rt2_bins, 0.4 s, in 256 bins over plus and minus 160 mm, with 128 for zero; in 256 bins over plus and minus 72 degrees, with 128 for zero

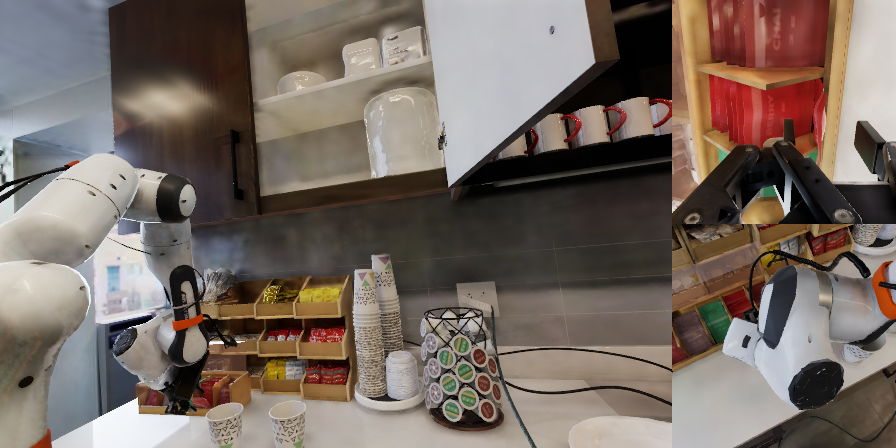R 426 454 59, 61 35 -71, -62 -35 -70, 49. Camera 12 -614 469, 71 69 8, 70 -71 -10

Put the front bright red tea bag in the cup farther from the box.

0 128 128 128 128 128 128 255
